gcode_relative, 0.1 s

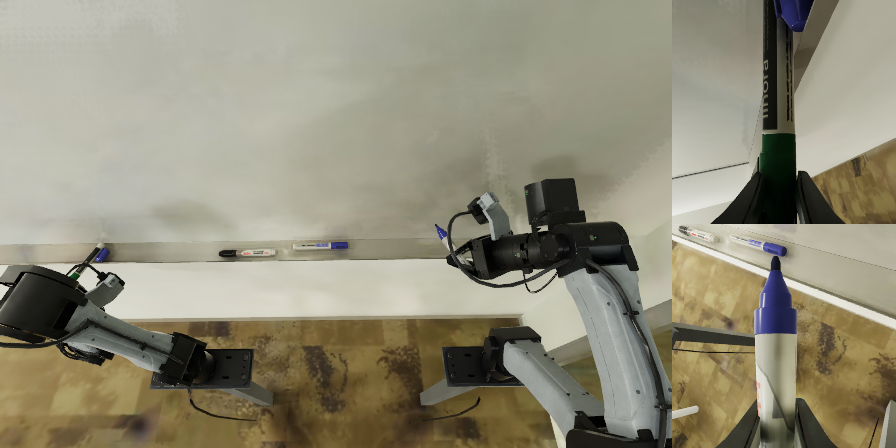R 153 -200 212, 26 62 -74, 42 -76 -49, 16. L 179 635 33, 74 60 -31, -23 -21 -95, 16. Camera -131 7 844, 49 2 -87, -1 -100 -2

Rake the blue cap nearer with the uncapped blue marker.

T1 G91 G1 X0.0 Y0.0 Z0.0 A0.0 B0.0 C0.0 S0.0
T2 G91 G1 X-2.2 Y2.1 Z2.0 A-0.5 B-0.1 C0.0 S0.0
